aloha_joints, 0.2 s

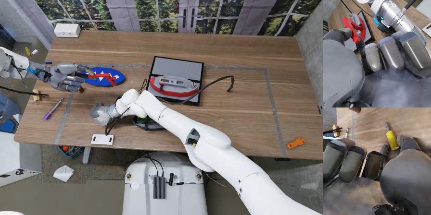R joints -8 9 -68 -49 -144 32 -31, 501 282 11, 74 28 -61, 35 -94 -1, 23, tips -65 -147 226, -64 -181 227, -31 -144 132, -12 -150 119, 3 -158 114. L joints 5 63 39 -82 -52 76 -48, 536 253 266, -14 -99 -3, -3 3 -100, 8, tips -61 155 217, -61 172 218, -29 146 128, -12 151 120, 5 160 111. Camera 121 -9 855, 42 1 -91, 0 -100 -2
[0.086, 1.107, 0.689, -1.439, -0.910, 1.321, -0.842, 0.08, -0.061, 0.155, 0.217, -0.061, 0.172, 0.218, -0.029, 0.146, 0.128, -0.012, 0.151, 0.120, 0.005, 0.160, 0.111, -0.137, 0.163, -1.188, -0.864, -2.509, 0.554, -0.546, 0.24, -0.065, -0.147, 0.226, -0.064, -0.181, 0.227, -0.031, -0.144, 0.132, -0.012, -0.150, 0.119, 0.003, -0.158, 0.114]

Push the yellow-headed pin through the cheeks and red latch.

[0.086, 1.107, 0.689, -1.439, -0.910, 1.321, -0.842, 0.00, -0.061, 0.155, 0.217, -0.061, 0.172, 0.218, -0.029, 0.146, 0.128, -0.012, 0.151, 0.121, 0.005, 0.160, 0.111, -0.136, 0.165, -1.193, -0.856, -2.516, 0.551, -0.544, 0.00, -0.061, -0.154, 0.223, -0.061, -0.173, 0.224, -0.031, -0.144, 0.132, -0.012, -0.150, 0.120, 0.003, -0.158, 0.114]
